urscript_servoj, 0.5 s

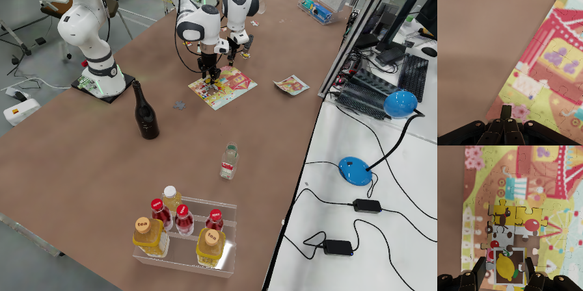R joints 18 13 12 -139 0 154 -42, 422 -275 64, 0 3 -100, 95 -30 -1, 55. L joints -52 53 -2 -75 4 127 -64, 455 -54 32, 0 2 -100, 17 -98 -2, 0. Camera 851 -1140 873, -20 53 -82, 90 44 6
servoj([0.3094, 0.2330, 0.2091, -2.4345, -0.0062, 2.6920, -0.7342]) # right
rq_move(99) # right
servoj([-0.9032, 0.9272, -0.0330, -1.3093, 0.0666, 2.2164, -1.1134]) # left
rq_move(255) # left

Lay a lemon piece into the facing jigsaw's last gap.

servoj([0.3383, 0.3861, 0.1485, -2.3356, -0.0722, 2.7251, -0.6294]) # right
rq_move(213) # right
servoj([-0.9009, 0.9715, -0.0388, -1.2711, 0.0729, 2.2272, -1.0840]) # left
rq_move(254) # left
